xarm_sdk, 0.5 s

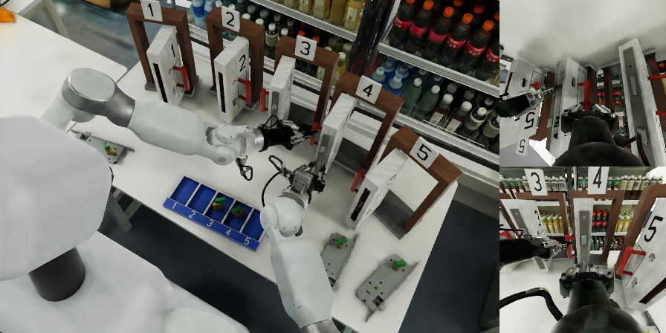R 629 -206 123, 88 2 -47, 2 -100 0, 24. L 704 -148 166, 77 -57 -29, 59 80 0, 17. Camera -13 -343 1179, 44 25 -86, 50 -87 0
right.set_servo_cartesian([629.4, -206.1, 123.1, -179.5, -62.0, 0.5])
right.set_gripper_position(228)
left.set_servo_cartesian([703.5, -147.9, 166.0, -179.8, 73.1, 143.8])
left.set_gripper_position(157)

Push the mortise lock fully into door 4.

right.set_servo_cartesian([629.0, -207.0, 121.7, -179.6, -62.0, 0.9])
right.set_gripper_position(544)
left.set_servo_cartesian([703.4, -148.1, 166.0, -179.7, 73.1, 143.8])
left.set_gripper_position(101)
